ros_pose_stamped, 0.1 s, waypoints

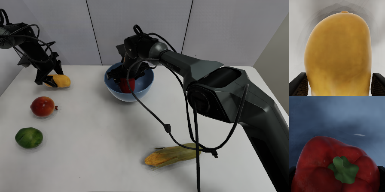R 481 56 76, 32 26 -91, 46 -88 -9, 72. L 507 363 48, 9 -9 -99, 99 -6 10, 62. Camera 10 -22 521, 65 0 -76, 1 -100 0
right_pose: {position: {x: 0.4805, y: 0.0565, z: 0.0757}, orientation: {x: -0.952, y: -0.223, z: -0.191, w: 0.094}}
right_gripper: {position: 0.0722}
left_pose: {position: {x: 0.5071, y: 0.3628, z: 0.0480}, orientation: {x: 0.730, y: 0.681, z: 0.003, w: 0.063}}
left_gripper: {position: 0.0618}

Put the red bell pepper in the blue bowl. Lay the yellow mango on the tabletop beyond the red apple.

right_pose: {position: {x: 0.4803, y: 0.0587, z: 0.0649}, orientation: {x: -0.950, y: -0.225, z: -0.193, w: 0.094}}
right_gripper: {position: 0.0578}
left_pose: {position: {x: 0.5069, y: 0.3639, z: 0.0403}, orientation: {x: 0.729, y: 0.682, z: 0.003, w: 0.063}}
left_gripper: {position: 0.0763}
